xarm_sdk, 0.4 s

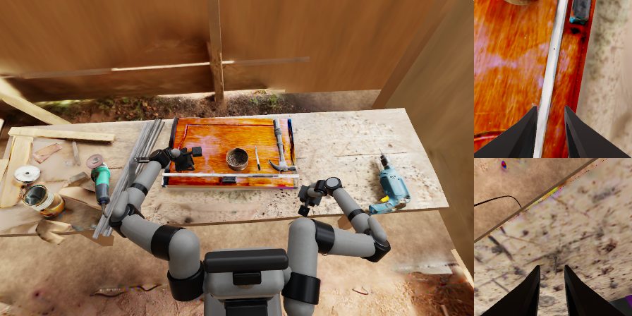R 366 -330 14, -1 -1 -100, 51 86 -1, 24. L 525 211 138, 6 -44 -90, -99 -12 -1, 27. Camera -109 20 1234, 52 -2 -85, -5 -100 -1
right.set_servo_cartesian([365.6, -329.7, 13.9, -179.3, -0.2, 149.6])
right.set_gripper_position(224)
left.set_servo_cartesian([524.6, 211.1, 137.8, -179.7, -26.2, -83.4])
left.set_gripper_position(252)

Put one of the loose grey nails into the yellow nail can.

right.set_servo_cartesian([364.0, -328.8, 11.7, -179.4, -0.3, 149.5])
right.set_gripper_position(136)
left.set_servo_cartesian([524.6, 210.9, 137.7, -179.6, -26.1, -83.4])
left.set_gripper_position(263)
